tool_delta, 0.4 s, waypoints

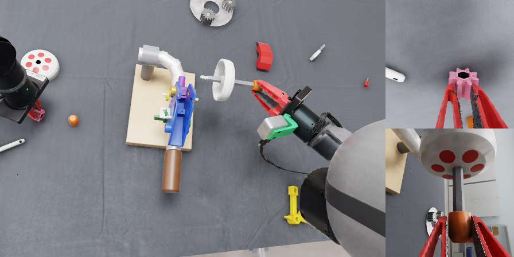R 267 495 280, -69 19 70, 1 -96 28, 20. L -200 666 252, 7 100 -2, 35 0 94, 12. Camera 700, 22 92 33, 97 -24 0

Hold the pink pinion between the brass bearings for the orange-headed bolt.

R510472477500500499480 L500500500500500500488
